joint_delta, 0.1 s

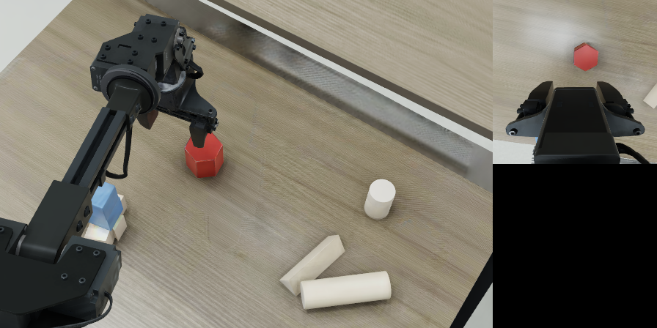R joints 21 18 -5 0 74 8, 353 136 117, 5 1 -100, 22 -98 0, 55. Camera 31 -188 844, 39 28 -88, 58 -81 0

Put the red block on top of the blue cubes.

R473580456505488477501
